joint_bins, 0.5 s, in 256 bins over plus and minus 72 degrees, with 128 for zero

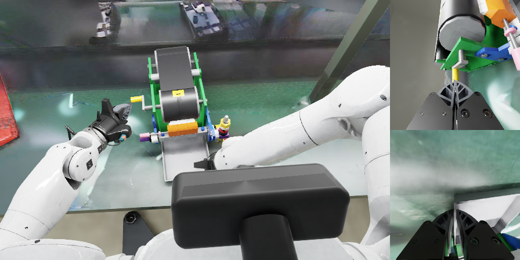R joints -8 -70 -48 -98 -35 15 34, 373 -22 20, 34 21 -92, -9 98 19, 3. L joints 94 -42 -72 -98 36 -6 -8, 512 228 176, 85 -42 -33, -37 -3 -93, 0. Camera 11 48 872, 50 -3 -87, -5 -100 0

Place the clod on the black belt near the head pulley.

128 128 128 128 128 128 128 76 128 128 128 128 128 128 128 0
